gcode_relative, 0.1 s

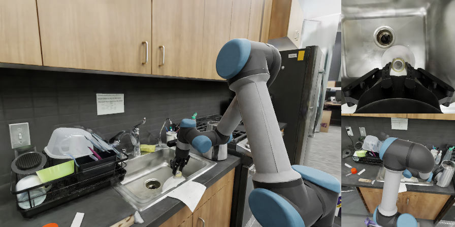R 551 52 111, 22 2 -98, 10 -100 0, 42. Camera -104 608 579, 79 -60 -17, -60 -80 2

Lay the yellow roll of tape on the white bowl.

G91 G1 X0.0 Y0.0 Z0.0 A0.0 B0.0 C0.0 S1.6
